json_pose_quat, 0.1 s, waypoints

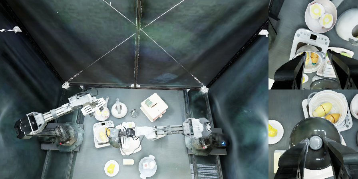R -21 110 168, -3 60 -80, 100 4 0, 26. L 134 252 198, 0 0 -100, 57 -82 0, 40. Camera -196 14 1241, 44 0 -90, 2 -100 2
{"right": {"position": [-0.021, 0.110, 0.168], "rotation": [0.230, -0.657, -0.684, -0.219], "gripper": 0.026}, "left": {"position": [0.134, 0.252, 0.198], "rotation": [0.000, -0.954, -0.299, 0.001], "gripper": 0.040}}

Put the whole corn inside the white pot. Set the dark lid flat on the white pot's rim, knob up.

{"right": {"position": [-0.007, 0.135, 0.171], "rotation": [0.227, -0.669, -0.670, -0.228], "gripper": 0.021}, "left": {"position": [0.154, 0.254, 0.202], "rotation": [0.007, -0.954, -0.301, -0.004]}}
